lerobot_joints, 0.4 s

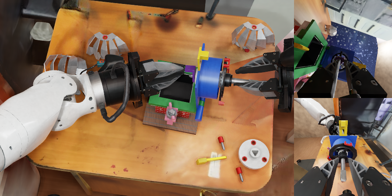R joints -27 -31 -7 -72 55 -16 48, 443 -182 182, 19 83 -53, 98 -22 0, 29. L joints 45 -65 -5 -49 -141 43 -33, 467 -53 171, 27 -96 -4, 28 4 96, 11. Camera 95 19 924, 39 -1 -92, -2 -100 0
{"right_j1.pos": -26.5, "right_j2.pos": -31.1, "right_j3.pos": -7.4, "right_j4.pos": -72.1, "right_j5.pos": 55.3, "right_j6.pos": -16.2, "right_j7.pos": 48.3, "right_grip.pos": 35, "left_j1.pos": 44.9, "left_j2.pos": -65.4, "left_j3.pos": -5.3, "left_j4.pos": -48.8, "left_j5.pos": -140.9, "left_j6.pos": 43.4, "left_j7.pos": -33.2, "left_grip.pos": 13}

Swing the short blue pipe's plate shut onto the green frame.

{"right_j1.pos": -25.5, "right_j2.pos": -28.2, "right_j3.pos": -6.8, "right_j4.pos": -73.8, "right_j5.pos": 56.2, "right_j6.pos": -15.8, "right_j7.pos": 50.1, "right_grip.pos": 35, "left_j1.pos": 45.6, "left_j2.pos": -59.9, "left_j3.pos": -5.4, "left_j4.pos": -55.0, "left_j5.pos": -141.0, "left_j6.pos": 42.9, "left_j7.pos": -33.4, "left_grip.pos": 13}
